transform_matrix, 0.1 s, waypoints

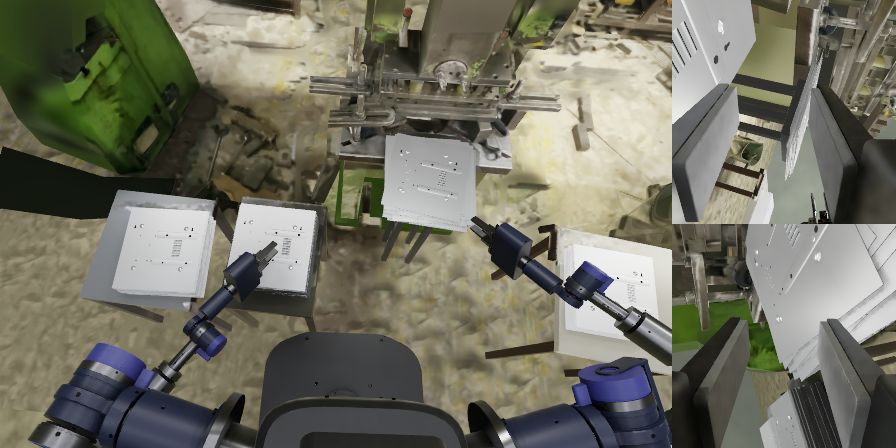R 506 -359 272, 75 53 -40, -33 -23 -92, 30. L 435 233 190, 78 -57 -25, 27 -4 96, 30. Camera 71 50 1347, 36 0 -93, 3 -100 2
right matrix: 0.577 -0.327 0.748 0.506 -0.817 -0.230 0.529 -0.359 -0.001 -0.916 -0.400 0.272; gripper: 0.030
left matrix: 0.559 0.270 0.784 0.435 0.821 -0.044 -0.570 0.233 -0.120 0.962 -0.246 0.190; gripper: 0.030

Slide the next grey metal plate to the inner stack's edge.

right matrix: 0.579 -0.327 0.747 0.505 -0.815 -0.235 0.529 -0.360 0.003 -0.915 -0.403 0.271
left matrix: 0.495 0.257 0.830 0.406 0.868 -0.094 -0.488 0.305 -0.048 0.962 -0.269 0.186
